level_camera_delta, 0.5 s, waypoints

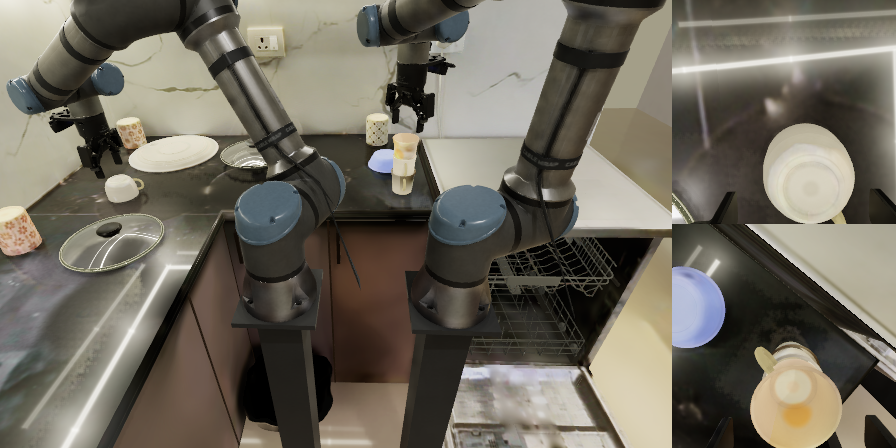R 182 387 1001, 0 100 0, 60 0 -80, 87. L -660 494 1000, 0 100 0, 10 0 100, 87. Camera 579, -1 57 82, 100 3 0

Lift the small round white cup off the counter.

R500500500499501501451 L506522509500505501501
